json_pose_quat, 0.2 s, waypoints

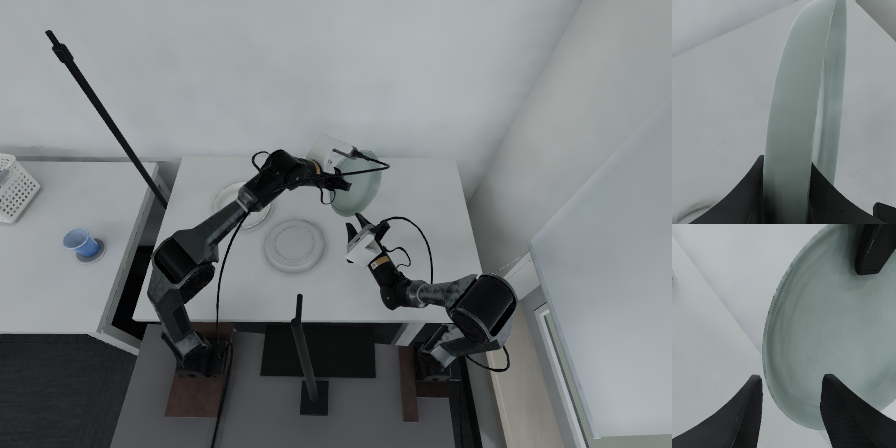R 296 -98 191, 90 42 -6, 33 -60 73, 31. L 375 -46 275, 51 -44 -74, -55 -83 11, 13. Camera -190 -47 964, 53 0 -85, 2 -100 1
{"right": {"position": [0.296, -0.098, 0.191], "rotation": [0.130, 0.590, 0.428, 0.672], "gripper": 0.031}, "left": {"position": [0.375, -0.046, 0.275], "rotation": [0.154, 0.899, -0.248, 0.326], "gripper": 0.013}}

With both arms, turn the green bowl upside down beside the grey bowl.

{"right": {"position": [0.309, -0.137, 0.192], "rotation": [0.162, 0.610, 0.395, 0.668], "gripper": 0.034}, "left": {"position": [0.368, -0.046, 0.277], "rotation": [0.149, 0.890, -0.274, 0.332], "gripper": 0.000}}
